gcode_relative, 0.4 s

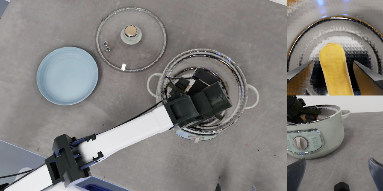R 233 -253 118, 94 24 -22, 22 -97 -13, 88. L 454 -94 84, 54 -11 -83, -27 -96 -5, 58. Camera 227 -10 804, 23 8 -97, 33 -95 0

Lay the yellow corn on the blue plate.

T2 G91 G1 X-0.4 Y0.4 Z-8.2 A0.3 B0.7 C0.0 S0.0
